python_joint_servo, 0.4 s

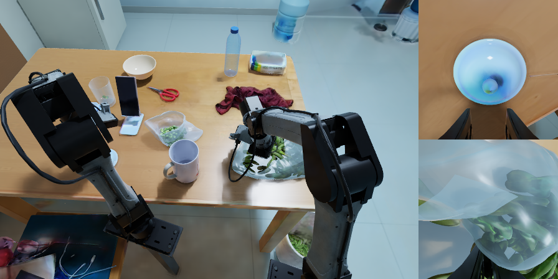R joints 35 117 77 -37 23 -50, 378 -44 29, 40 -20 -89, 90 -9 42, 10. L joints 57 97 70 -63 0 83, 163 476 90, 0 0 -100, -45 -89 0, 31. Camera -124 -6 698, 57 19 -80, 32 -95 0
right.servo_j([0.616, 2.034, 1.336, -0.644, 0.406, -0.871])
right.gripper.move(0.010)
left.servo_j([0.986, 1.686, 1.214, -1.104, 0.002, 1.456])
left.gripper.move(0.031)

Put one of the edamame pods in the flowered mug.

right.servo_j([0.674, 1.922, 1.390, -0.835, 0.420, -0.808])
right.gripper.move(0.008)
left.gripper.move(0.032)
